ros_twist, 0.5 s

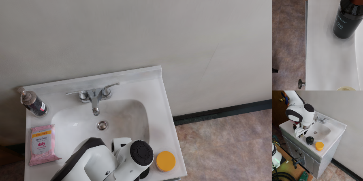R 297 -34 28, 3 33 -94, 100 -6 1, 57. Camera 169 -103 949, 44 -9 -89, -22 -98 0

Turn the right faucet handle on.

twist: {linear: {x: 0.094, y: -0.094, z: 0.136}, angular: {x: -0.04, y: 0.02, z: -0.39}}
gripper: {position: 0.058}
